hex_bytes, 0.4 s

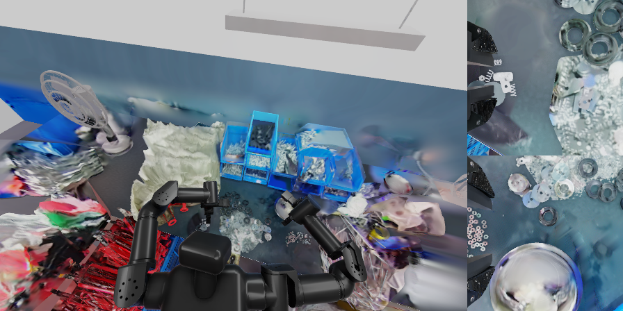R 370 1075 424, -11 99 13, 77 0 63, 58. L -136 1168 463, -11 99 -8, 16 -6 -99, 26. Camera 1234, 2 75 66, 100 -3 0

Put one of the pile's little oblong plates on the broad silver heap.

8008008008008008004E67EA80886E7F67E582FB39
